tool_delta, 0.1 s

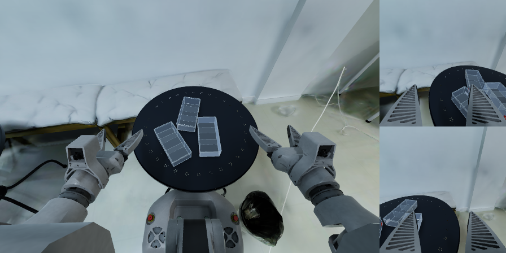R 278 423 304, -2 35 94, 100 -1 2, 119. L -228 438 296, 2 38 92, 100 -2 -2, 119. Base. Head 0 54. Camera 685, 1 80 59, 100 -1 0

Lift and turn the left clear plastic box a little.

R490479512508499493491 L490506507496499507490 B500500500
